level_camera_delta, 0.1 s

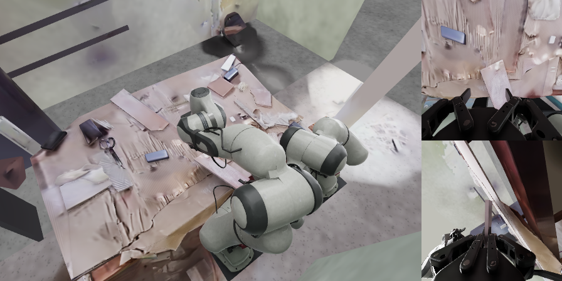R 157 1088 461, -79 -3 61, -36 83 -43, 9. L -40 894 575, 0 100 0, 82 0 57, 88. Camera 1154, 0 83 56, 100 0 0

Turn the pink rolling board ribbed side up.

R499509500515510493492 L500500500500500500499
